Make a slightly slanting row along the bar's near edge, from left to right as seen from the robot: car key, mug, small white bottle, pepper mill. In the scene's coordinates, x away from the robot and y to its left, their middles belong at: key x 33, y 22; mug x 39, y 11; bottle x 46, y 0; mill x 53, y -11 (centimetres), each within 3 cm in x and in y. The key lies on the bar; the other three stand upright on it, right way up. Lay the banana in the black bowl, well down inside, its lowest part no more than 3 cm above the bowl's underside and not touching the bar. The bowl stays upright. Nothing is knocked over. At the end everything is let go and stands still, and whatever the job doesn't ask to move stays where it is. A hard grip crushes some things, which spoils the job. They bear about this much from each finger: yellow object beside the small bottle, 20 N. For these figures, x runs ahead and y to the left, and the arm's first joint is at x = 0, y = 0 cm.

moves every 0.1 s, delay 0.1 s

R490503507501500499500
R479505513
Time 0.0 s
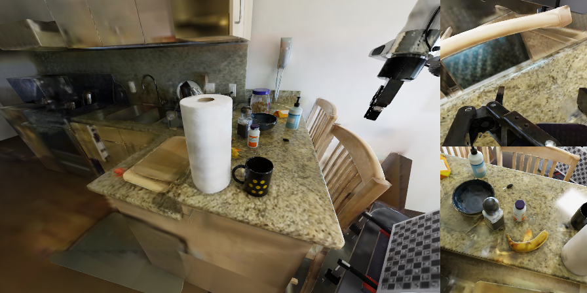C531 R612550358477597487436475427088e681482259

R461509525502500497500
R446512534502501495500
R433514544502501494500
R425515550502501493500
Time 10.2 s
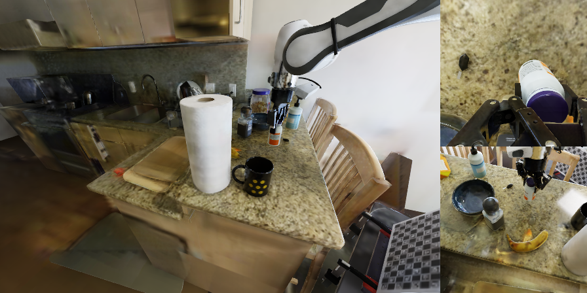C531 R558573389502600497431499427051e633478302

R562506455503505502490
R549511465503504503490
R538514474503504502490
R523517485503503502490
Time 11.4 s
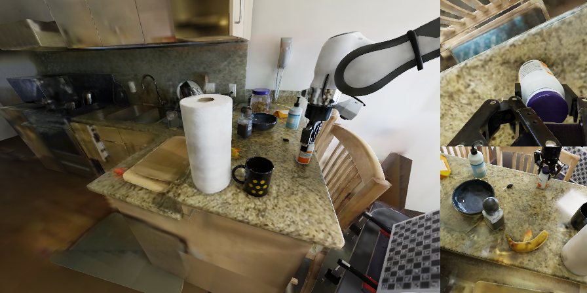C531 R581582371500600498429499430055e653473287

R500499508502502500528
R500499508502502500519
R500499507502502500510
R500499507
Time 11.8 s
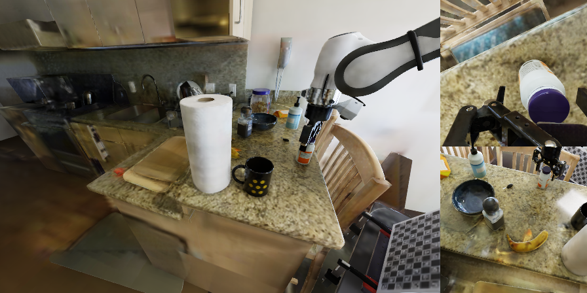C531 R581582371500600498429499430087e653473287

R500499507
R500500507
R500500505
R499500504
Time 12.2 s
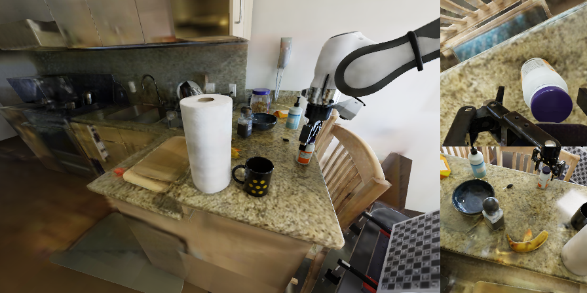C531 R581582372500600499428499431087e653473287

R499501502
hold
hold
hold
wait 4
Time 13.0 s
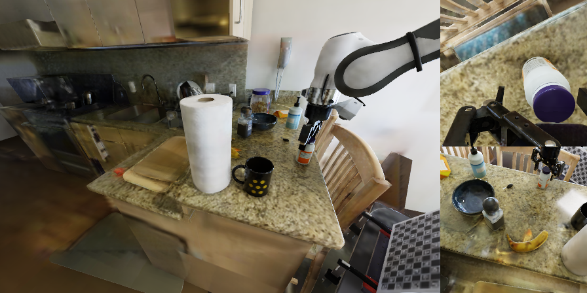C531 R581582373500600500427500431087e653473287

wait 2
R499498501
R499487501
R499476500
R500455500
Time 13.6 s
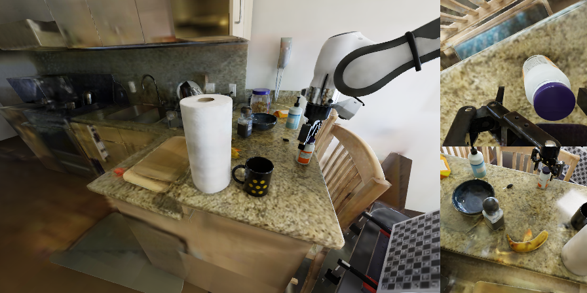C531 R580581374500600500427500431087e653473287

R502437497
R496447516499503500460
R490465535499506500460
R490502552498509499460
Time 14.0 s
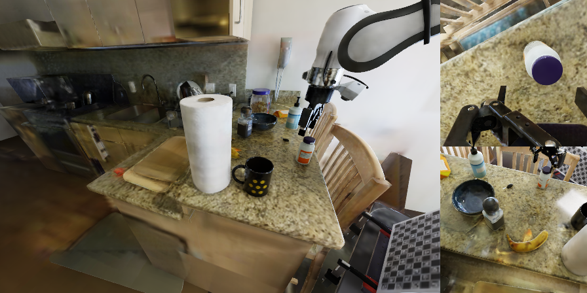C531 R579567378498600502426500432079e653473287

R491532563496510498468
R495548566495510498477
R497552567496510499487
R499544559497508500500
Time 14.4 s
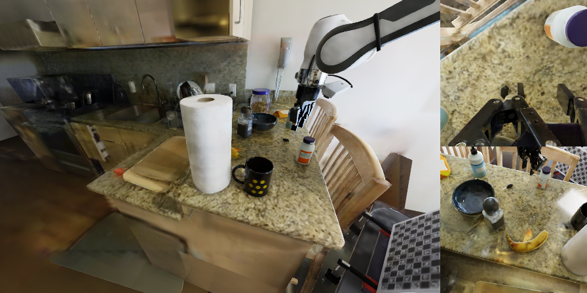C531 R578573395500600502420502440044e644475297

R501534550497506501500
R500522538498503502500
R499514529498502503500
R497506517499500503500
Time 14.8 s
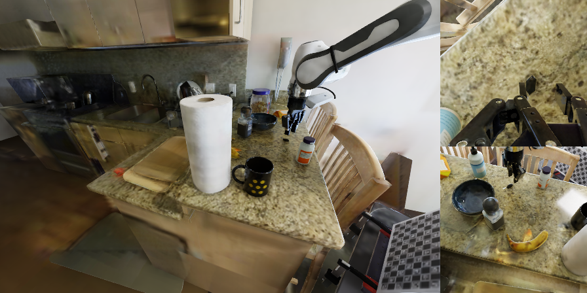C531 R581585409503600501415503447042e633479308

R496501508499499504500
R495498502499498504500
R495497500498498504500
R496497499498498503500
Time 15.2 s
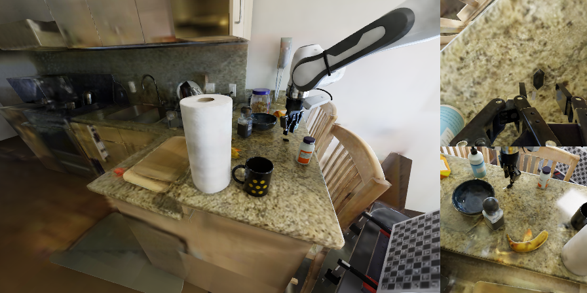C531 R581586413502600501415503448042e631481311

R496497499498498503500
R498498499
hold
hold
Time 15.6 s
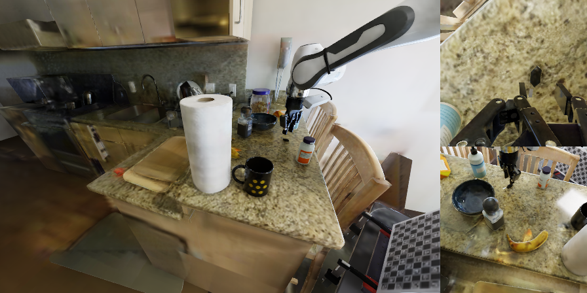C531 R579586413500600500416500446042e631481311

hold
hold
hold
hold
hold
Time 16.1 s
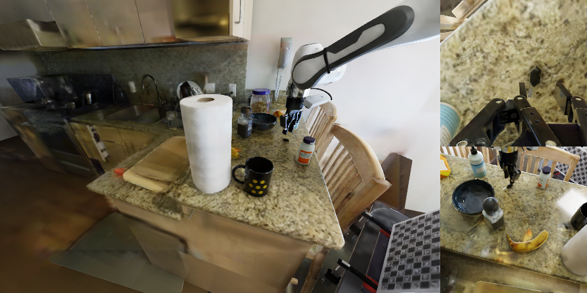C531 R580586413499600500416499446042e631481311

hold
hold
hold
R500508500500503500500
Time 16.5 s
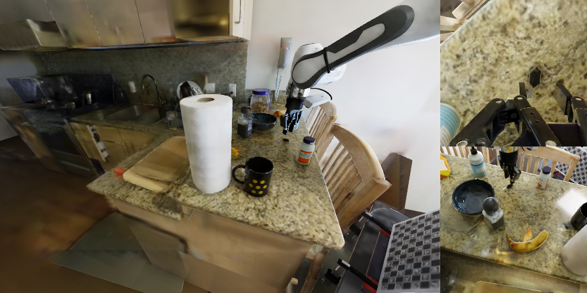C531 R580586413500600499416499446042e631481312

R500516500500505500500
R500524500501505500500
R500528501501505500500
R500526502502504501500
R500523502503503501500
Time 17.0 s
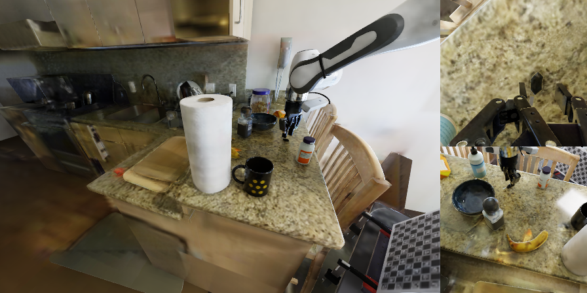C531 R580591412501600497415499448042e629482313

R500515501503503501500
R500508501503503501500
R499504500503503502500
R499502500503503502500
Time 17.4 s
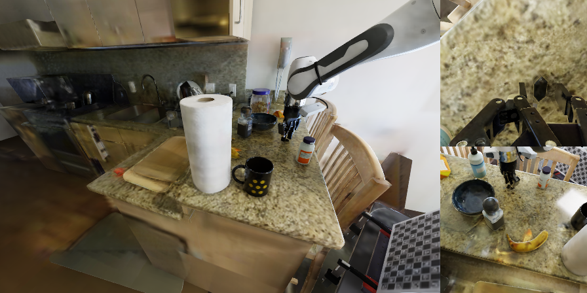C531 R580595413501600497415499448042e628483315

R500502500503503502500
R500502500503502501500
R501502499502502501500
R501500497
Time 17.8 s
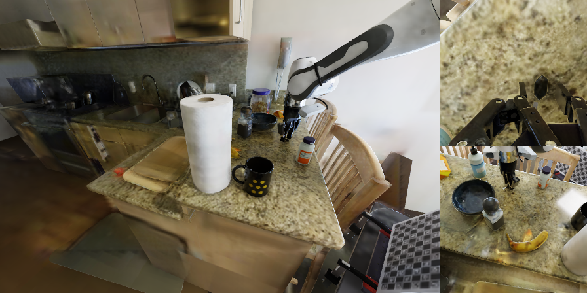C531 R580596413500600498414499449042e628483315

R500498497
R500497497
R500497497
R500498498
